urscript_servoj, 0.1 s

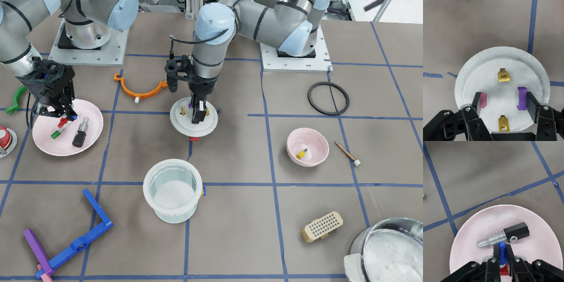R joints 63 -98 141 -133 -74 -96, 385 -335 83, 11 26 -96, 93 -37 1, 12. L joints -117 -101 -122 -42 84 59, 367 10 87, 4 -13 -99, -100 -8 -3, 62. Camera 876 14 801, -50 5 -86, 1 100 5
servoj([1.0971, -1.7089, 2.4536, -2.3166, -1.2855, -1.6820]) # right
rq_move(219) # right
servoj([-2.0413, -1.7600, -2.1292, -0.7287, 1.4733, 1.0250]) # left
rq_move(74) # left

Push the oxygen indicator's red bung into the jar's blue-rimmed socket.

rq_move(254) # right
servoj([-2.0915, -1.7732, -2.0995, -0.8405, 1.5749, 1.0577]) # left
rq_move(192) # left
